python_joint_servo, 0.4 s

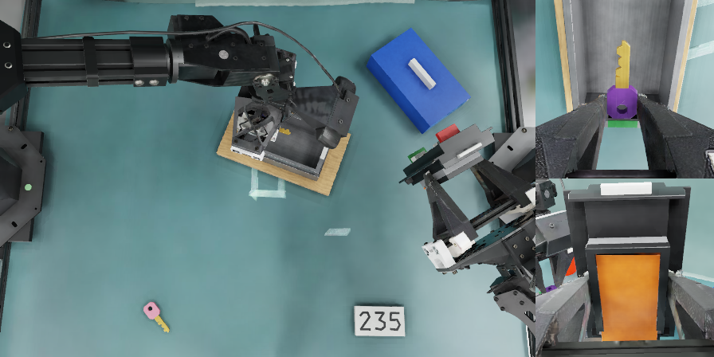R joints 56 -3 52 -71 107 142, -20 -221 222, 86 50 1, 50 -86 -2, 48. L joints 11 25 -6 0 70 30, 89 3 82, 0 0 -100, -95 33 0, 19. Camera -149 -7 769, 21 1 -98, 0 -100 -1
right.servo_j([0.980, -0.048, 0.904, -1.242, 1.876, 2.482])
right.gripper.move(0.048)
left.servo_j([0.192, 0.434, -0.109, 0.000, 1.227, 0.520])
left.gripper.move(0.019)

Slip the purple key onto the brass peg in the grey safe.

right.gripper.move(0.005)
left.servo_j([0.183, 0.453, -0.120, -0.005, 1.195, 0.522])
left.gripper.move(0.000)
